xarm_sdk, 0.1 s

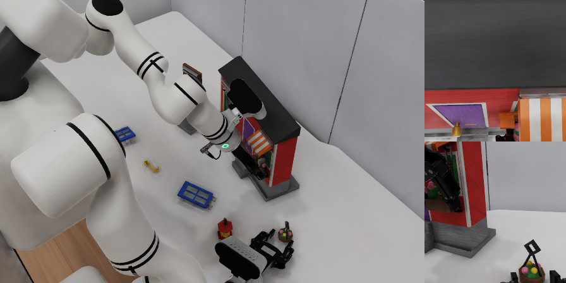R 376 -244 22, 91 28 -30, 29 -96 -1, 43. L 421 -99 108, 50 -10 -86, -20 -98 -1, 50. Camera -104 -627 989, 41 54 -73, 80 -60 0
right.set_servo_cartesian([376.1, -243.7, 21.7, -177.2, -72.2, 14.1])
right.set_gripper_position(592)
left.set_servo_cartesian([421.2, -98.9, 108.3, -179.6, -30.3, -11.8])
left.set_gripper_position(683)

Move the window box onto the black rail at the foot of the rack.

right.set_servo_cartesian([376.2, -243.6, 21.8, -177.5, -72.2, 14.3])
right.set_gripper_position(605)
left.set_servo_cartesian([414.2, -96.8, 111.0, -179.6, -29.7, -11.1])
left.set_gripper_position(641)
